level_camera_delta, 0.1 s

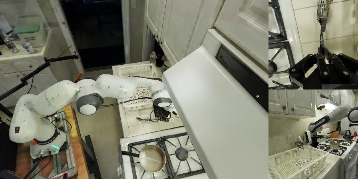R 201 921 489, -13 99 -1, -7 0 100, 13. Camera 966, 0 77 64, 100 0 0

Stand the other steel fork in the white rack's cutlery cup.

R490487497499500502487
